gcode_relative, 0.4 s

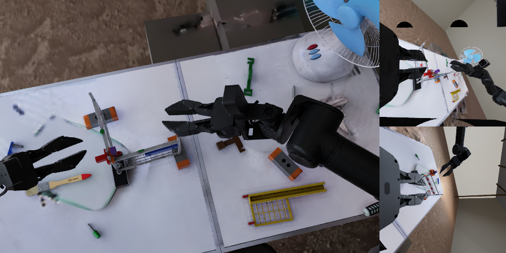R 492 -47 203, 43 81 -39, 86 -50 -9, 29. L 492 185 201, 25 -84 -48, -90 -2 -44, 21. Camera 150 21 1112, 32 -11 -94, -33 -94 0

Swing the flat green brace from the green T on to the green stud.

T1 G91 G1 X14.7 Y-56.7 Z2.4 A-4.3 B3.6 C-15.2 S30.1
T2 G91 G1 X16.6 Y-4.4 Z-1.0 A1.2 B-13.8 C1.4 S21.6
